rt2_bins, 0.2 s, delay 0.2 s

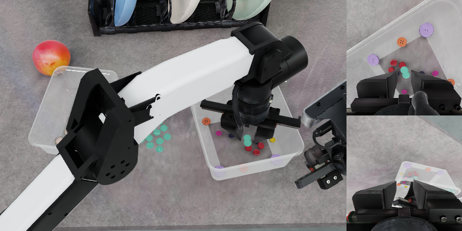R 187 -220 111, 42 22 -88, -48 88 -1, 29. L 276 -128 29, -2 -7 -100, 31 95 -7, 22. Camera -116 -11 717, 54 3 -84, 0 -100 -3

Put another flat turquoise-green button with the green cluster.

0 128 128 128 128 128 128 176 128 128 124 128 128 128 197
